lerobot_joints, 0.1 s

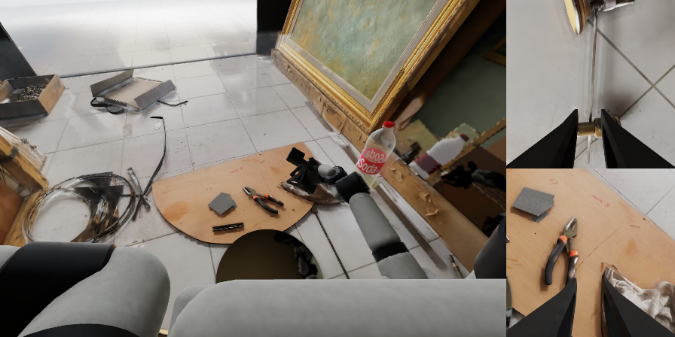R joints 5 13 -9 -105 -33 22 -57, 575 -71 152, 46 58 -67, 87 -46 19, 27. L joints 30 114 -16 -114 -21 -23 -22, 204 396 77, -12 -21 -97, -87 49 0, 24. Torso joints 11. Base. Camera 64 61 731, 69 0 -72, 0 -100 0
{"right_j1.pos": 5.4, "right_j2.pos": 13.3, "right_j3.pos": -9.5, "right_j4.pos": -105.1, "right_j5.pos": -32.6, "right_j6.pos": 22.0, "right_j7.pos": -56.7, "right_grip.pos": 30, "left_j1.pos": 30.0, "left_j2.pos": 114.1, "left_j3.pos": -15.8, "left_j4.pos": -114.4, "left_j5.pos": -20.8, "left_j6.pos": -23.2, "left_j7.pos": -22.4, "left_grip.pos": 27, "t1.pos": 11.1, "forward.pos": 0.0, "left.pos": 0.0, "turn_left.pos": 0.0}

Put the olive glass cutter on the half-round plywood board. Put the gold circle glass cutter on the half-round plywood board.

{"right_j1.pos": 9.3, "right_j2.pos": 20.4, "right_j3.pos": 0.6, "right_j4.pos": -114.2, "right_j5.pos": -22.4, "right_j6.pos": 21.8, "right_j7.pos": -49.4, "right_grip.pos": 31, "left_j1.pos": 30.0, "left_j2.pos": 114.1, "left_j3.pos": -15.8, "left_j4.pos": -114.4, "left_j5.pos": -20.8, "left_j6.pos": -23.2, "left_j7.pos": -22.4, "left_grip.pos": 28, "t1.pos": 11.1, "forward.pos": 0.0, "left.pos": 0.0, "turn_left.pos": 0.0}
